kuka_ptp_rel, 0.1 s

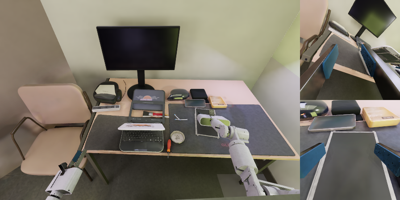R joints -73 91 105 -64 -1 25 -6, 685 -407 51, 81 -16 -57, -19 -98 0, 88. L joints -57 -93 103 -92 7 -26 -32, 420 339 100, 98 -21 -5, -15 -80 58, 42. Torso joints 180. Base. Camera 59 -1 792, 73 -3 -68, -4 -100 0

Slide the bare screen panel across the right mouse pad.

R: PTP_REL {A1 0.00, A2 -0.05, A3 0.00, A4 0.34, A5 0.00, A6 -0.30, A7 0.00}
L: PTP_REL {A1 -0.02, A2 0.00, A3 0.00, A4 0.37, A5 -0.06, A6 -0.21, A7 0.05}
L: GRIP(40.6)
